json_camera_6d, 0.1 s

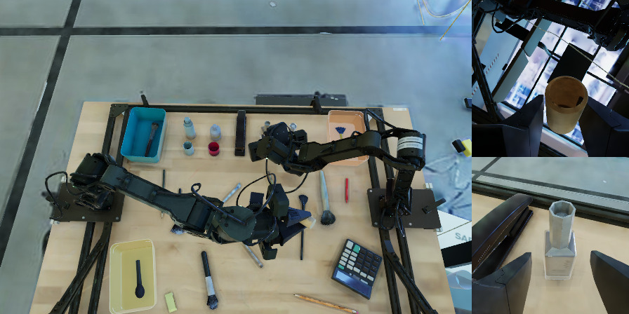R 117 -70 1089, -23 -49 84, 96 -26 11, 44. L 150 138 715, 97 -8 23, 8 -79 -61, 24. Camera 1046, 0 -41 -91
{"right": {"position": [0.117, -0.070, 1.089], "rotation": [-0.161, -0.831, -0.533, 0.960, -0.257, 0.111], "gripper": 0.044}, "left": {"position": [0.150, 0.138, 0.715], "rotation": [-0.225, -0.610, 0.760, 0.080, -0.789, -0.609], "gripper": 0.024}}

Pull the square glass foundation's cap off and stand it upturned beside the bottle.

{"right": {"position": [0.133, -0.069, 1.076], "rotation": [-0.187, -0.835, -0.518, 0.960, -0.268, 0.085], "gripper": 0.044}, "left": {"position": [0.150, 0.138, 0.716], "rotation": [-0.225, -0.610, 0.760, 0.081, -0.789, -0.610], "gripper": 0.000}}
